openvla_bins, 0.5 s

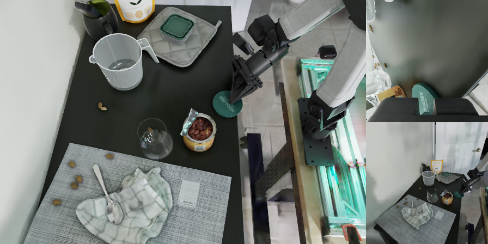R 144 -62 802, -71 57 43, 61 18 77, 0. Camera 703, 0 -46 -89

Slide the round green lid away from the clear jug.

128 129 128 128 129 128 0
